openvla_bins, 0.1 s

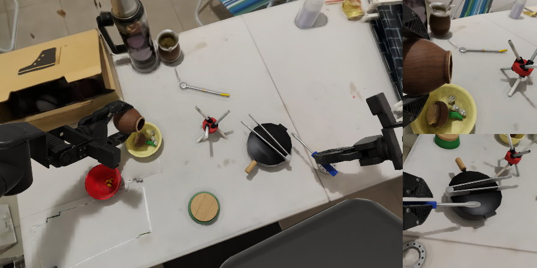R 333 64 759, -58 21 79, 75 -25 62, 12. L -211 -45 803, 50 -33 80, -17 87 46, 80. Camera 862, 0 -31 -95

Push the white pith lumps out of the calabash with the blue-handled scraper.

137 123 133 135 134 127 0 128 128 128 128 128 128 91
